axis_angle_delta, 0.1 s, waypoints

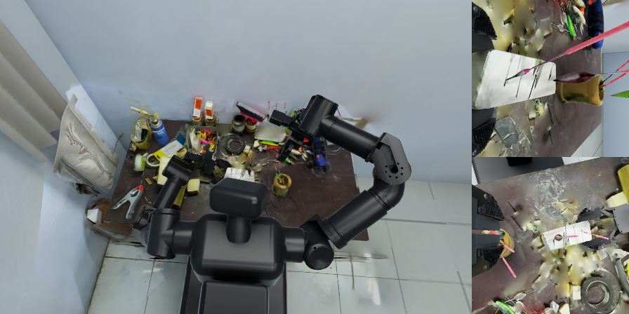R 397 -157 294, -7 28 -96, 94 -30 -16, 5. L 417 59 36, -4 -87 -50, -100 5 0, 63. Camera -181 2 1260, 50 3 -86, 7 -100 1

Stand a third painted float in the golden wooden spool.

right position: 0.0 -4.0 -1.4; rotation: 0.12 0.58 0.81 0.5; gripper: 0.0
left position: 0.0 0.0 0.0; rotation: 0.43 0.72 0.55 0.4; gripper: 2.2
